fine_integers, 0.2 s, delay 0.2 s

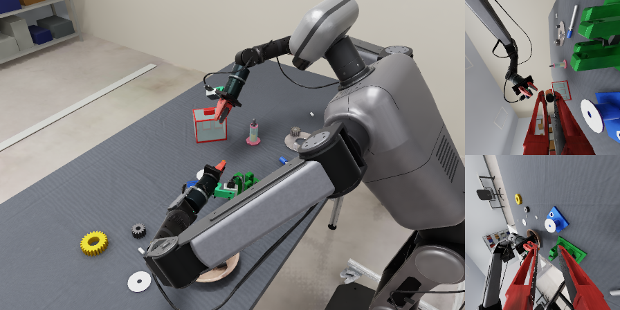R 474 -66 212, 0 74 -67, -11 -67 -74, 32. L 367 87 151, 11 -99 -6, 14 7 -99, 11. Camera -140 808 906, 42 -66 -63, -84 -54 0
47432,-6592,21239,-23024,1240,511,3160,36661,8695,15094,413,21657,-20250,1055

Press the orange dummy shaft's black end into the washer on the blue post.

43250,-2283,18746,-21305,2905,3560,3288,36643,8727,15093,435,21660,-20243,0
